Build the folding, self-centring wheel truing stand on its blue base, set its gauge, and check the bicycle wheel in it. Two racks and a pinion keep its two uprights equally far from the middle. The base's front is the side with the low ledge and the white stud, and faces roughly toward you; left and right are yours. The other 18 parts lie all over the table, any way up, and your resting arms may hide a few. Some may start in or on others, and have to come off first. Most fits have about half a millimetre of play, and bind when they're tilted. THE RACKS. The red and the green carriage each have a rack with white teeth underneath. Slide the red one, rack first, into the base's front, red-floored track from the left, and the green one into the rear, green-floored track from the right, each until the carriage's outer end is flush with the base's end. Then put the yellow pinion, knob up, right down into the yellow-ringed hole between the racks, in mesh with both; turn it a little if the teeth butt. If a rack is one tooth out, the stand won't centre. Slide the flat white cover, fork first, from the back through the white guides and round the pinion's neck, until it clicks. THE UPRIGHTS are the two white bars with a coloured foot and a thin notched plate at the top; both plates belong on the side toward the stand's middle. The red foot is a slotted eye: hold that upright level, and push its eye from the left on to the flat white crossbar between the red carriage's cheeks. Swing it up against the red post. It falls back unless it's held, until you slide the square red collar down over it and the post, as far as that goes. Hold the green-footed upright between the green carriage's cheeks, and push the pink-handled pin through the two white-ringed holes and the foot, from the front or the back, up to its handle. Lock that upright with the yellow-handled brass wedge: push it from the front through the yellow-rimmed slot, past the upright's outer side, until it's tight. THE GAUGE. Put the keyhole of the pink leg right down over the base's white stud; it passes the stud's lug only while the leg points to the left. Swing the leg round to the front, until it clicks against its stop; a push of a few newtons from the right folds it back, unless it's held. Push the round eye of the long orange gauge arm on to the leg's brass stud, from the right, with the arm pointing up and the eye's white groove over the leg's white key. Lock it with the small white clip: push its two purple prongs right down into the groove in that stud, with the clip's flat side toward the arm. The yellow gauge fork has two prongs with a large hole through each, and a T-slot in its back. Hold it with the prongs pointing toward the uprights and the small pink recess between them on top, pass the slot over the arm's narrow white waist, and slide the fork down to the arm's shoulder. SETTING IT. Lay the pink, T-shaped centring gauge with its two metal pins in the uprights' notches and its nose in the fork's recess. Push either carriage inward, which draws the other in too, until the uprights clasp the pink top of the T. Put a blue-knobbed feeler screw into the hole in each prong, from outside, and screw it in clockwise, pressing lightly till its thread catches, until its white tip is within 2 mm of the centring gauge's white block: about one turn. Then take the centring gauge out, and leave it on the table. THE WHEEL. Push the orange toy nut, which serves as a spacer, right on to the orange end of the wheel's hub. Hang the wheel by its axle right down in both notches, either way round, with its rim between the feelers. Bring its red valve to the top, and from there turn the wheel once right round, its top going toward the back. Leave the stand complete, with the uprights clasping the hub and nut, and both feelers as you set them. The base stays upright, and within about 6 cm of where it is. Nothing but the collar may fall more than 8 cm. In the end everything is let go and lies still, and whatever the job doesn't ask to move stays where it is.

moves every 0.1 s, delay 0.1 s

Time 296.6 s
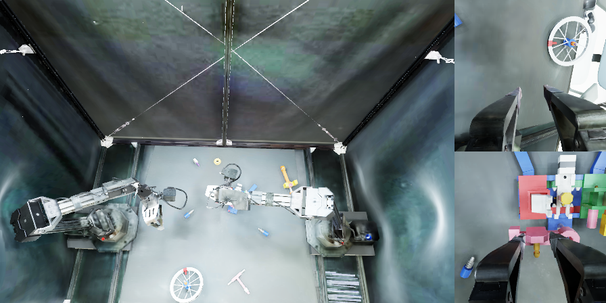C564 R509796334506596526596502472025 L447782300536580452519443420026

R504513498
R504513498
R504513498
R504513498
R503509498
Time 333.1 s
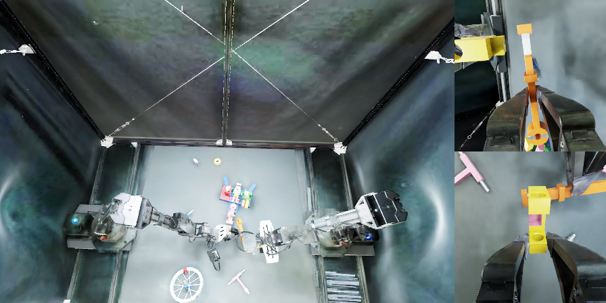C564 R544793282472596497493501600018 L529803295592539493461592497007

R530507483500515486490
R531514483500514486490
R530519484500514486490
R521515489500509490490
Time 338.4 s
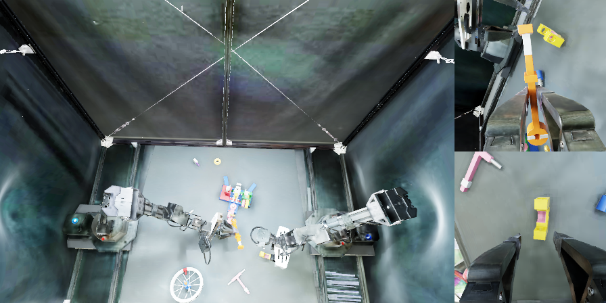C564 R555796275465592482522527594030 L521793295594522475468581451007

R476496513495505522494 L480497505481500498494
R473499515499505522493 L481499506480500498494
R470500517501506522495 L481500505480500497494
R470503518505505521500 L481504505480500498494
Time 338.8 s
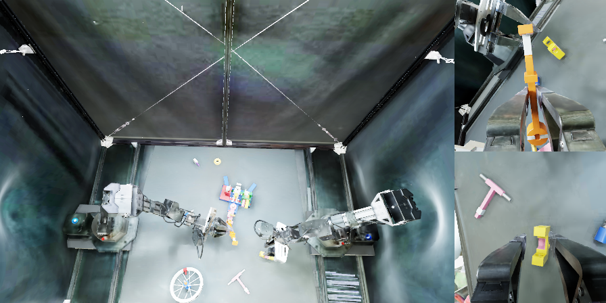C564 R546795279441579481516534593021 L516789296595511470471569433007

R469505520508507519500 L480511504480501500494
R469506520511506517500 L482513504480501500494
R470506518514504516500 L483517505480500500494
R472506517516503515500 L486522504480500500494
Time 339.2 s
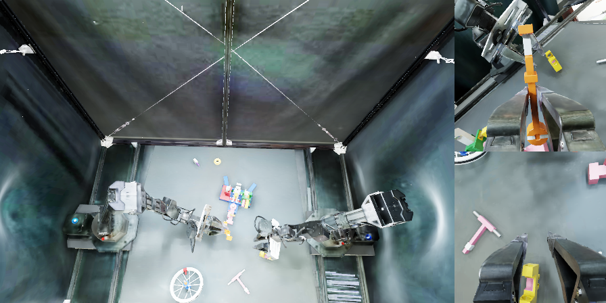C564 R535797286425566495516526595020 L511789297595499467472551419007

R473505516517503513500 L488527503480500500494
R474504515518504512500 L491523503487500501494
R474503513519504511500 L494515503494500501494
R472500512519504512500 L496510502
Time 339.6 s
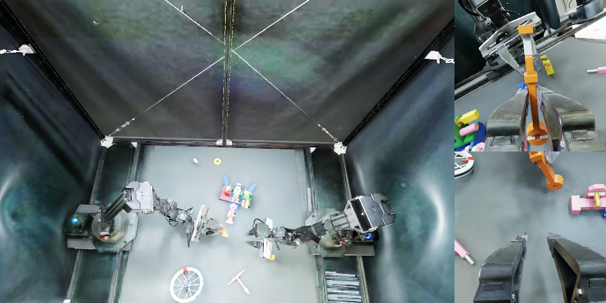C564 R527800292417555511517506598020 L509794297594492467472538412007

R473499511519504511500 L498509503
R481497507512503508500 L498508503
R483497505511503507500 L498509503499499503494
R483497505511503507500 L498506503
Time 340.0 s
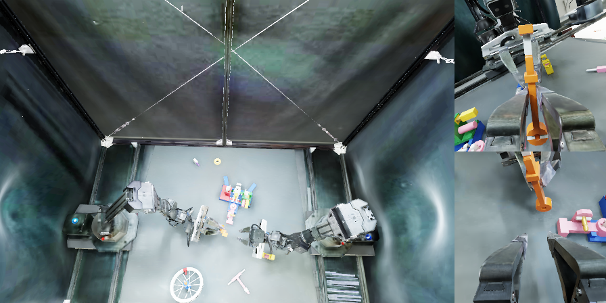C564 R521801296414545524521489597020 L509795297594492467472537411007

R483498505511503506500 L499504501
R487496502507502505500 L498504500
R489496501506502504500 L499502500
R489496501506502505500 L498502500
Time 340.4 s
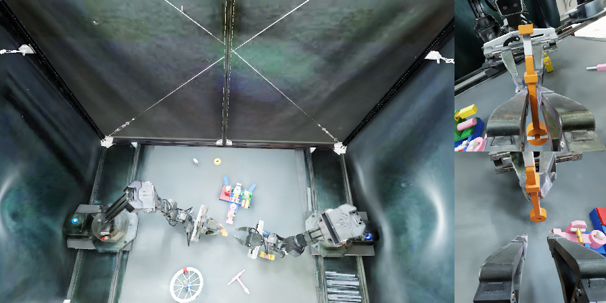C564 R518802298413539531525479595020 L509795298594493468472536411007

R488497501506502505500
R488497501506501505500
R489497501507501504500
R490495501506502504500
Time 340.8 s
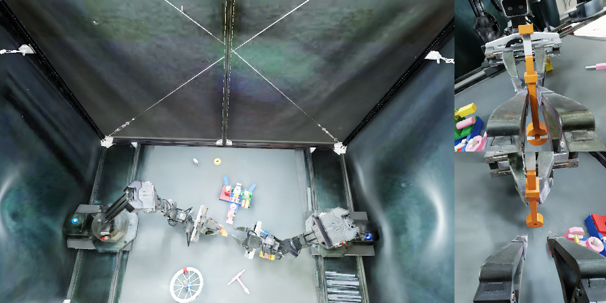C564 R515803299413533536527472592020 L508796297594494468472536411007

R493495499503501503500
R494495498500500503500
R496495497
R496495498
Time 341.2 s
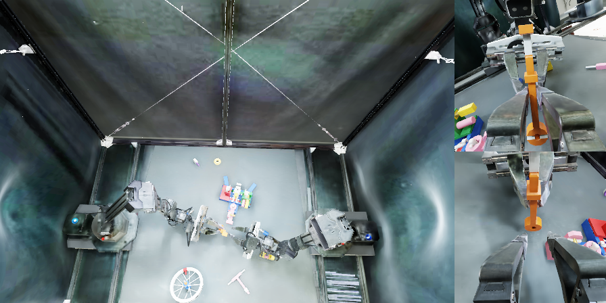C564 R514803299413532538528469591020 L508796298594494468472536411007

R496495498
R497495498
R497496498
R497496498
R498497499
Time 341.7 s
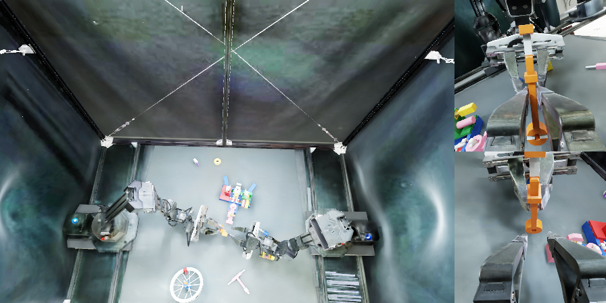C564 R513802299412530538529470591020 L508796298594494468472536411007

hold
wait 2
R495501501
R491503503501500500500
R487505505
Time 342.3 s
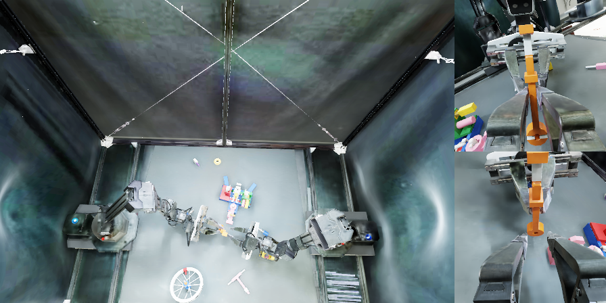C564 R512801298412529536528471591020 L508796298594494468472536411007

R487508508501502500500
R492507508
R495505506
R495504506
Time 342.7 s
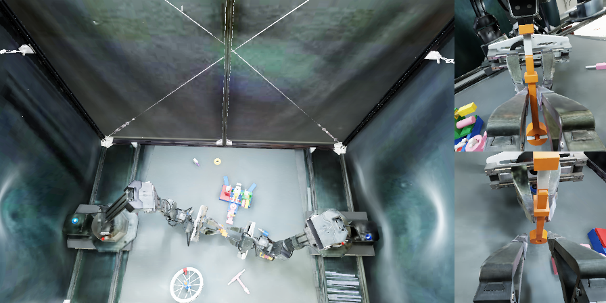C564 R508803299412529537529471591020 L508796298594494468472536411007

R495505507
R495505508
R495505507
R494506506
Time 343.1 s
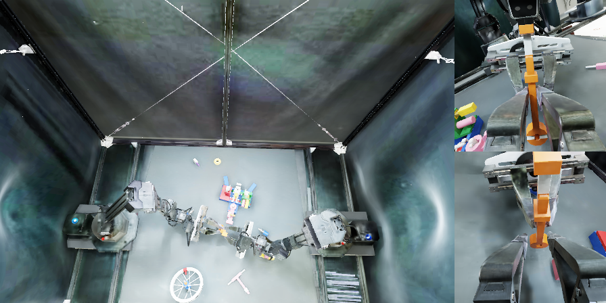C564 R506803300412528537529471591020 L508796298594494468472536411007

R494506507
R493506507
R495505506
R498504506
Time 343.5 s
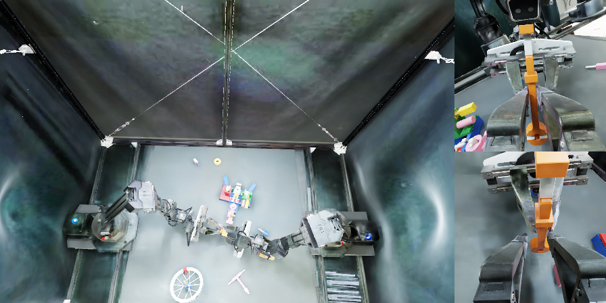C564 R504804301412528538529471591020 L508796298594494468472536411007

R500503505
R501504505
R501503505
R501503505
R500503504
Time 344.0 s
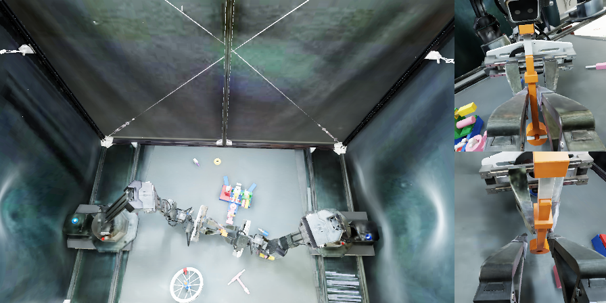C564 R504804302412528538530471591020 L508796298594494468472536411007

R500502502
R500502501
hold
hold
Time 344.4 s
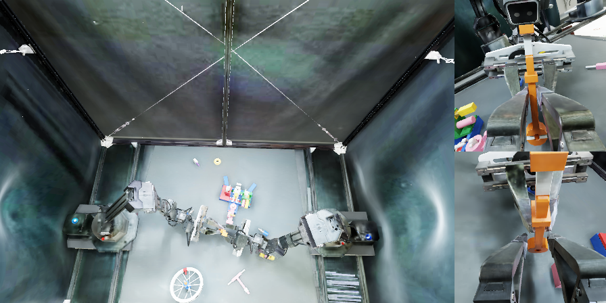C564 R504805302412529538530470591020 L508796298594494468472536411007

hold
R500499500500500500480
R501500500500500499480
R500499500500500500491
R500500499500499500494
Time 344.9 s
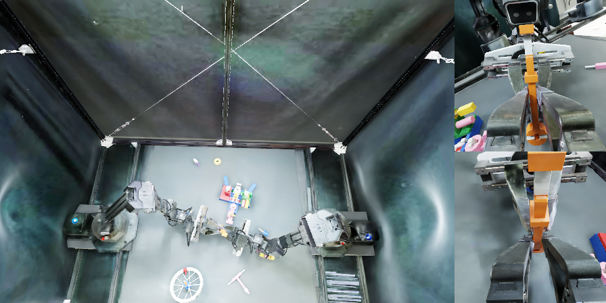C564 R504805302412529538530469590007 L508796297594494468472536411007

R500499499500499500494
R500499499500499500494
hold
hold
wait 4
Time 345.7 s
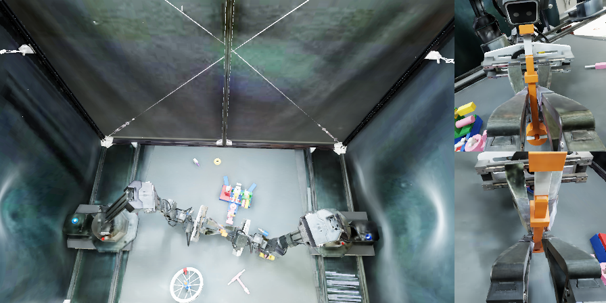C564 R504805302412529538529469591007 L508796297594494468472536411007

L501500500500500500514
L501500500500500500512
L501500500500500499509
hold
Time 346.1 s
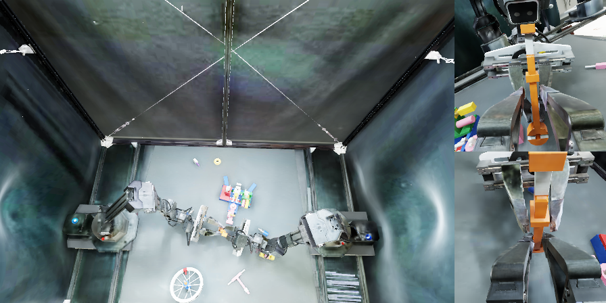C564 R504805302412529537528469591007 L508796298594494468472536411018

hold
L500502499
L494503502
L489502504
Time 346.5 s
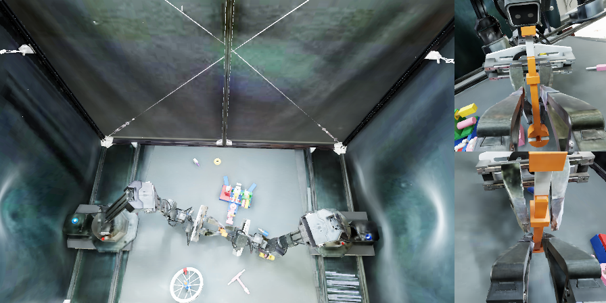C564 R504805302412529538529469591007 L508795298594493468472536411018

L482503506
L479504507
L481503506
L486503504
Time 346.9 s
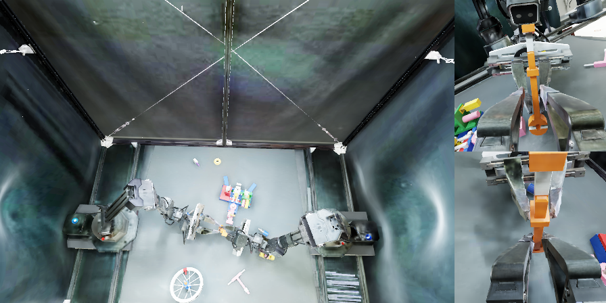C564 R504805302412529538529469591007 L504795300594492468473536411018

L488502502
L489502502
L488504502
L488503502
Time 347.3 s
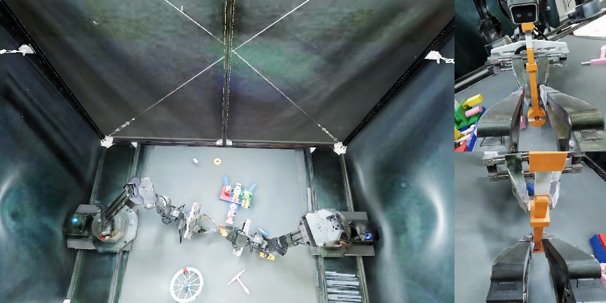C564 R504805302412529538529469591007 L500796301594492468473536411018

L488503503
L488504502
L491503502
L493504500
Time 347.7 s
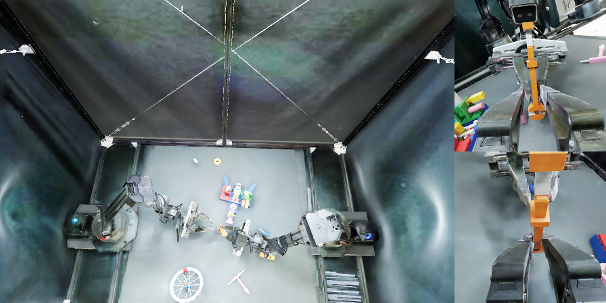C564 R504805302412529538529469591007 L498796302594492468473537411018

L495504499
L496504500
L496504500
L496503500
L497502500
L498502499
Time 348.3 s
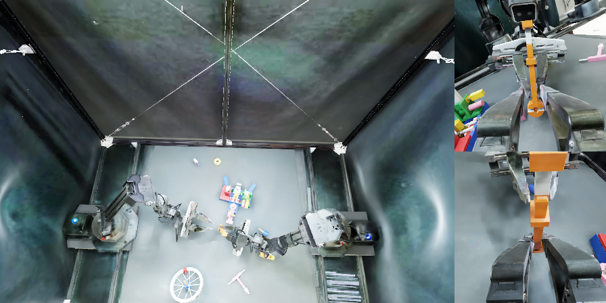C564 R504805302412529538529469591007 L497796302594493468473536411018

L499501500
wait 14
R503491502497500499494 L494502503500499504500
R507481503495500498494 L488503508499498508500
R519482508492500497494 L489502511498497511488
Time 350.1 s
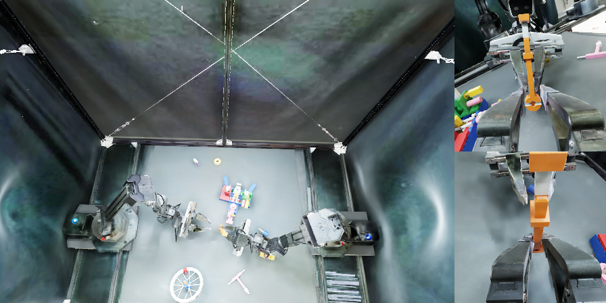C564 R505802302412531536528472592007 L495798302595498469471534411018

R531489514490500496494 L493500513498497511488
R537495517489500496494 L496502512498497512494
R539501517489500495494 L500502513498497512496
R539506516490499495494 L503502513498497512500
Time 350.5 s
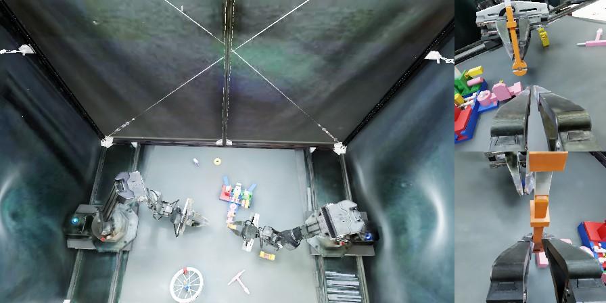C564 R516798306413538531527483595007 L493800307595512472470527408000

R538509515491499495494 L505502512498497512500
R527514520488499494494 L509502515498497513500
R516518523484498493494 L513501519498496515500
R502516521489499494494 L517502521498495516500
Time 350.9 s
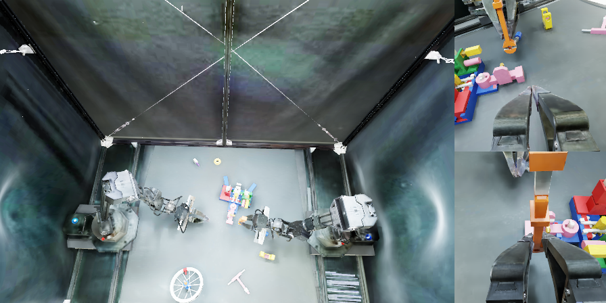C564 R526801312415547523525498597007 L494804311592528475469517406000

R494511514496499496494 L519503521498495517500
R491505502 L521504519498495516500
R493504501 L523504519499496516500
R496503502 L523504512500497513500
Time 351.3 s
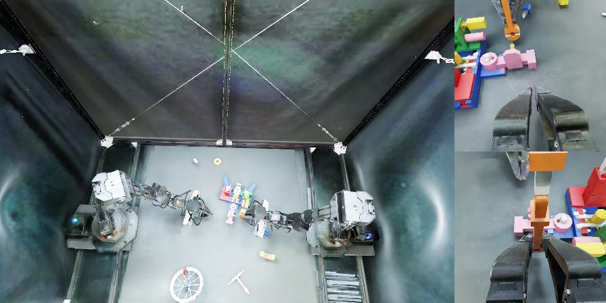C564 R525803315416550520524500597007 L498808317585549478472505404000

R496504503 L522502508501498510500
R497504502 L520501502500499507500
R497504503 L518502499500500505500
R498503502 L516502498500500504500
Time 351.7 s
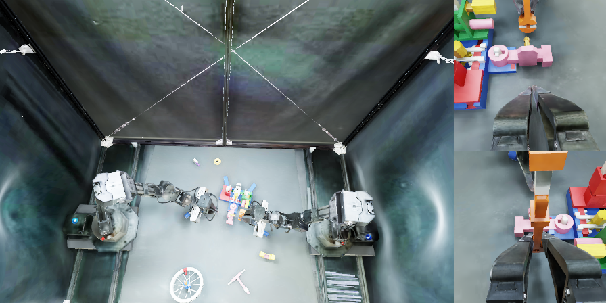C564 R525804315416550520523500597007 L503811320579558480475501403000

R498501502 L513499499
L513496498
L514496497
L515495496
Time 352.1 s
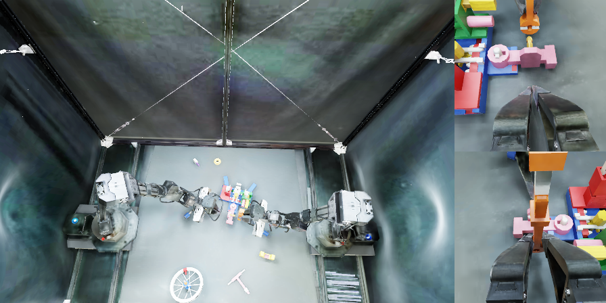C564 R524804315416550520524500597007 L505812320577561481476500403000

L516494495
L513494496
L510494498
L508495498
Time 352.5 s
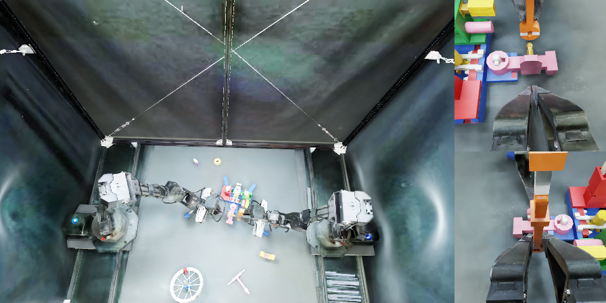C564 R524804315416551521524500597007 L507812319577561480475500403000

L508494498
L508494498
L508494498
L506495499
L504496499
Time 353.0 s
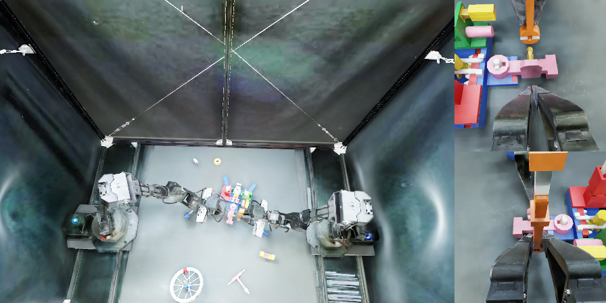C564 R524804315416551521524500597007 L509811319578560480475501403000

L502499500
hold
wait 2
R498500501 L503499499
R495501502 L506498498
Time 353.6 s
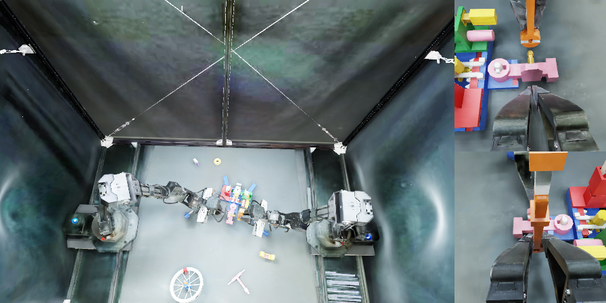C564 R524804315416550521524500597007 L509811319578560481475501403000

R496501502 L505499498
R494500502 L505500498
R494501502500501500494 L505501498
R495501502 L505501498
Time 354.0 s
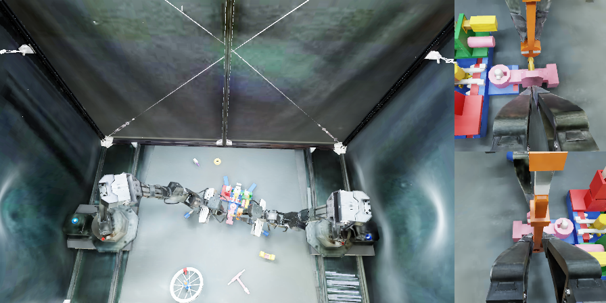C564 R522804316416550521524500597007 L512810319578559481475501403000

R498501501 L502502498
hold
hold
hold
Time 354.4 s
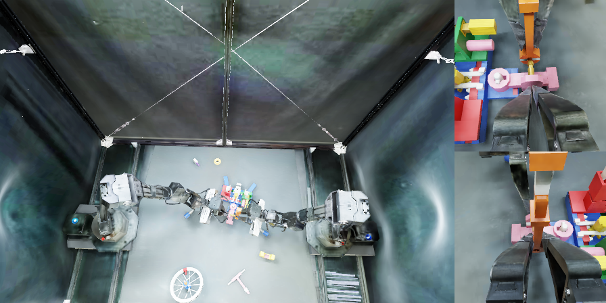C564 R522804317416550522525501597007 L512810318578559481475501403000

R499500500
R498501500
R497500500
R497500499
R497500500
